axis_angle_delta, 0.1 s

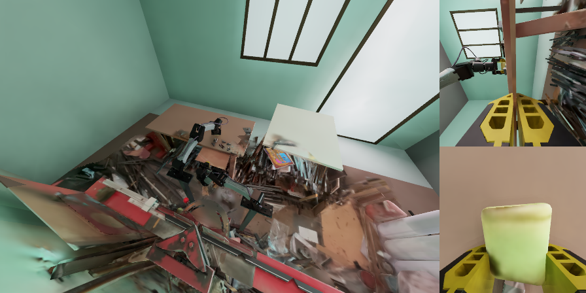R -621 -255 -46, -49 -17 -85, -35 94 2, 49. L -265 -189 -109, -100 1 0, 0 -1 -100, 2. Camera 355 182 920, -62 -25 -74, -38 93 0

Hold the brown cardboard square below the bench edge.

right position: 0.3 -1.0 -1.7; rotation: -0.68 -0.49 0.55 1.8; gripper: 4.2
left position: -3.3 -0.3 -1.2; rotation: 0.62 -0.07 0.78 1.7; gripper: 0.0
